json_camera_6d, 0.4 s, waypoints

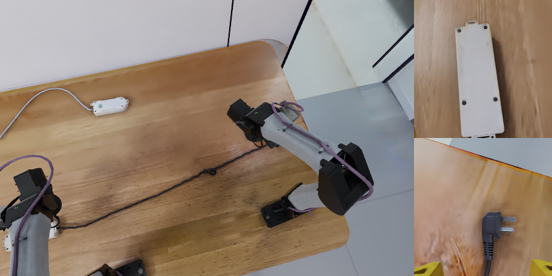R 237 -33 867, 58 -9 81, 57 75 -33, 49. L -516 246 752, -68 43 60, -21 -89 40, 84. Camera 942, 0 -37 -93
{"right": {"position": [0.237, -0.033, 0.867], "rotation": [0.579, -0.654, -0.487, 0.571, 0.752, -0.330], "gripper": 0.049}, "left": {"position": [-0.516, 0.246, 0.752], "rotation": [-0.706, -0.140, -0.695, -0.214, -0.893, 0.397], "gripper": 0.084}}

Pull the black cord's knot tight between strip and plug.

{"right": {"position": [0.237, -0.031, 0.860], "rotation": [0.573, -0.676, -0.462, 0.591, 0.732, -0.339], "gripper": 0.050}, "left": {"position": [-0.507, 0.248, 0.752], "rotation": [-0.739, -0.156, -0.655, -0.178, -0.892, 0.414], "gripper": 0.085}}
